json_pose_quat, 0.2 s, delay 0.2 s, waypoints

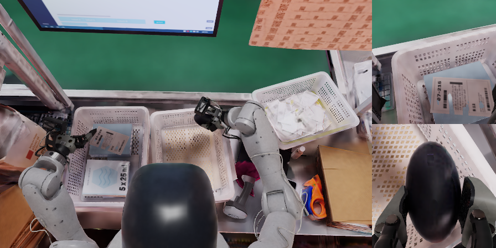R 546 -115 189, 30 56 -77, 90 -44 3, 55. L 460 357 307, 93 -24 -26, -25 -97 0, 121. Camera 42 -32 1259, 41 0 -91, 3 -100 1
{"right": {"position": [0.546, -0.115, 0.189], "rotation": [0.165, -0.796, -0.502, -0.295], "gripper": 0.055}, "left": {"position": [0.460, 0.357, 0.307], "rotation": [0.076, 0.789, -0.099, 0.602], "gripper": 0.121}}

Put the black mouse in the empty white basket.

{"right": {"position": [0.525, -0.026, 0.127], "rotation": [0.200, -0.713, -0.609, -0.286], "gripper": 0.015}}
